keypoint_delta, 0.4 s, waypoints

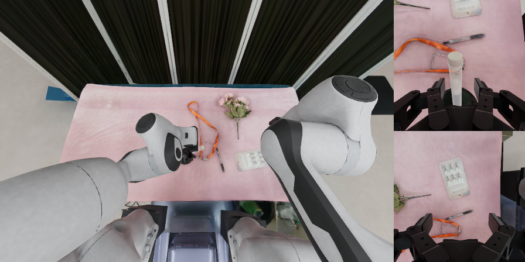R 270 539 168, 0 100 -1, -8 -1 -100, 85. L -6 696 195, 40 92 2, 2 1 -100, 46. Camera 849, 1 92 39, 100 -1 0

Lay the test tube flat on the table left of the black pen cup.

L510508507501500495501500504
